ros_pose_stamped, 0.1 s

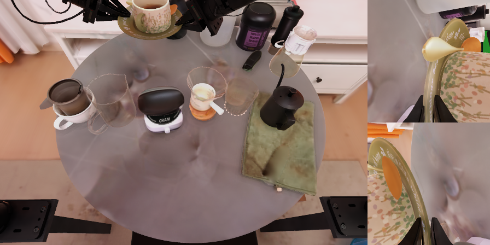R 436 18 175, 33 72 -61, -19 -58 -79, 10. L 469 168 178, 12 -83 -54, -15 -55 82, 9. Camera -32 19 460, 51 -1 -86, -1 -100 1
right_pose: {position: {x: 0.4364, y: 0.0177, z: 0.1753}, orientation: {x: -0.882, y: 0.161, z: -0.109, w: 0.430}}
right_gripper: {position: 0.0097}
left_pose: {position: {x: 0.4689, y: 0.1681, z: 0.1782}, orientation: {x: 0.877, y: -0.037, z: 0.088, w: 0.470}}
left_gripper: {position: 0.0092}

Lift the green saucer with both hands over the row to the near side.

right_pose: {position: {x: 0.4209, y: 0.0151, z: 0.1746}, orientation: {x: -0.880, y: 0.156, z: -0.106, w: 0.435}}
right_gripper: {position: 0.0000}
left_pose: {position: {x: 0.4523, y: 0.1645, z: 0.1737}, orientation: {x: 0.880, y: -0.034, z: 0.082, w: 0.467}}
left_gripper: {position: 0.0000}
